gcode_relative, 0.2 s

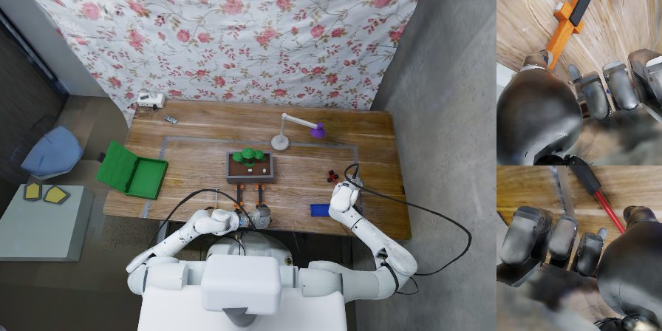R 484 -444 60, 13 16 -98, -64 76 4, 32, tips 30 -137 246, 30 -179 245, 29 -143 144, 51 -139 138, 63 -149 117. L 339 -53 50, 59 2 -81, 14 -99 8, 30, tips -44 149 229, -42 188 229, -14 157 133, 6 159 130, 24 168 117. Camera -83 -30 1392, 45 3 -89, 4 -100 -1

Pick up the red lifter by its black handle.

T1 G91 G1 X-6.0 Y-9.8 Z1.5 A1.6 B-1.2 C-2.6 S34.7
T2 G91 G1 X0.0 Y0.0 Z0.0 A0.0 B0.0 C0.0 S32.1
